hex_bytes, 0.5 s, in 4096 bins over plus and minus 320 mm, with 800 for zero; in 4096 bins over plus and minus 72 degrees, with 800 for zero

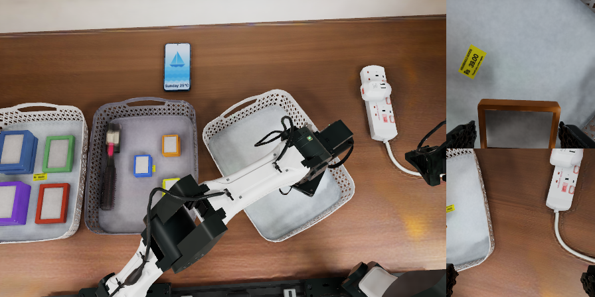R 391 644 241, -25 82 52, 95 11 28, 88. L 158 823 246, 8 99 13, 88 -1 -47, 57. Camera 905, 0 93 36, 100 1 0

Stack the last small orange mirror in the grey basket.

8008008008008008000007414656CA800814B1BD03
